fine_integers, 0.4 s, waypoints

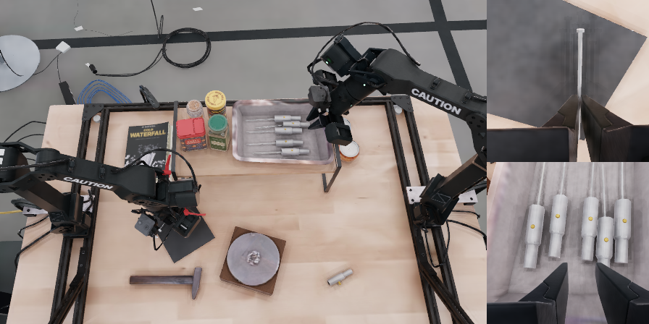R 187 -148 211, -5 51 -86, 100 9 0, 19. L 20 214 43, 7 -7 -99, 59 81 -2, 2. Camera -296 31 1046, 42 -1 -91, -3 -100 0
18729,-14777,21111,-18151,-19911,-5035,1895,2005,21441,4265,9497,28997,-698,164

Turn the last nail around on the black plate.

7688,-16813,21585,-13390,-25885,-1605,4012,-1942,20046,4610,-3102,31283,278,0
